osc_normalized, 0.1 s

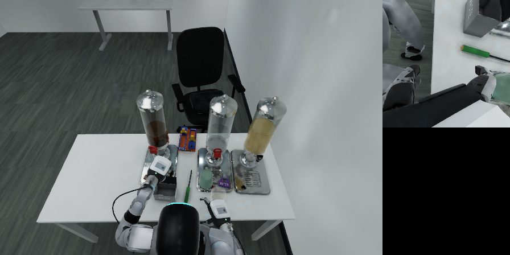R 180 -85 99, 16 61 -78, 97 6 24, 96, tips 12 79 173, 12 197 176, -1 112 104, -22 117 102, -41 127 102. L 338 109 202, 22 -15 -96, 91 -33 26, 35, tips 13 107 164, 20 165 177, 17 112 102, 38 117 97, 57 126 93. Camera -128 -36 1108, 65 2 -76, 4 -100 0

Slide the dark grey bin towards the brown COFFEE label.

[0.000, 0.000, 0.000, 0.000, 0.000, 0.000, -1.00, 0.000, 0.000, 0.000, 0.000, 0.000, 0.000, 0.000, 0.000, 0.000, 0.000, 0.000, 0.000, 0.000, 0.000, 0.000, -0.074, 0.037, -0.068, -0.039, 0.055, 0.064, 0.29, 0.000, 0.000, 0.000, 0.000, 0.000, 0.000, 0.000, 0.000, 0.000, 0.000, 0.000, 0.000, 0.000, 0.000, 0.000]
